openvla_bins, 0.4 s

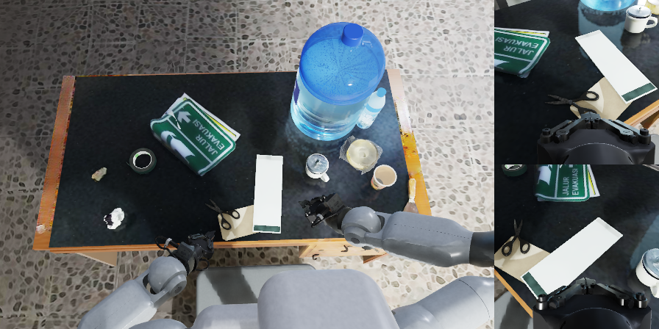R 173 125 1271, -40 -10 91, 72 -65 25, 0. L -107 219 1259, 34 -28 90, 87 46 -19, 0. Camera 1381, 0 -36 -93

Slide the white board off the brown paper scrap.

96 127 149 127 129 132 0 146 129 142 131 130 131 0
